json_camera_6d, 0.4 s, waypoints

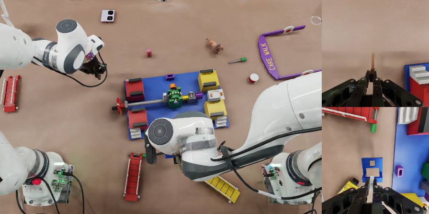R 69 166 891, 20 30 93, -13 -93 33, 10. L -305 -155 1074, 3 35 94, 100 -3 -2, 9. Camera 1027, -1 -35 -94
{"right": {"position": [0.069, 0.166, 0.891], "rotation": [-0.971, 0.189, 0.148, -0.131, -0.934, 0.332], "gripper": 0.010}, "left": {"position": [-0.305, -0.155, 1.074], "rotation": [-0.020, -0.936, 0.350, 0.999, -0.030, -0.024], "gripper": 0.009}}

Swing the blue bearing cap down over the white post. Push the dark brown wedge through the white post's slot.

{"right": {"position": [0.076, 0.109, 0.855], "rotation": [-0.981, 0.180, 0.069, -0.146, -0.926, 0.347], "gripper": 0.000}, "left": {"position": [-0.306, -0.160, 1.061], "rotation": [0.187, -0.919, 0.346, 0.982, 0.173, -0.072], "gripper": 0.000}}
